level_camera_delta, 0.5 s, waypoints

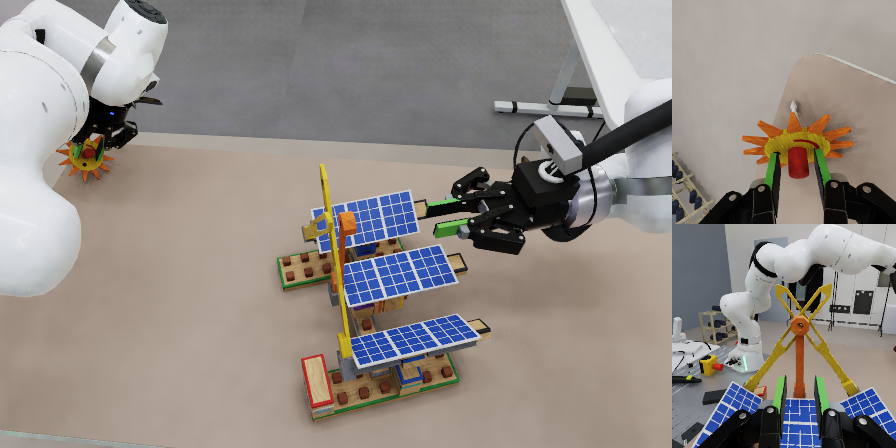R 137 507 425, -97 -1 -23, -23 -2 97, 30. L -489 680 745, -56 83 -6, 76 54 35, 36. Camera 738, 0 77 64, 100 0 0

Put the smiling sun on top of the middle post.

R500500500500500500501 L500500500500500500464
